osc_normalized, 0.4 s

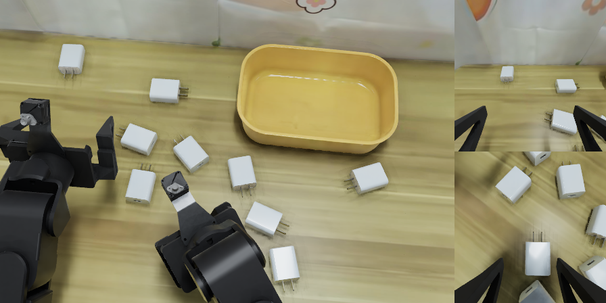R 311 43 56, 42 32 -85, 60 -80 0, 61. L 438 221 119, 92 -1 -38, 0 -100 2, 100. Camera 124 -21 763, 41 4 -91, 9 -100 0

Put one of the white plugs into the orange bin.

[0.003, -0.007, -0.009, -0.002, 0.005, 0.000, -0.22, 0.000, 0.000, 0.000, 0.000, 0.000, 0.000, -0.98]
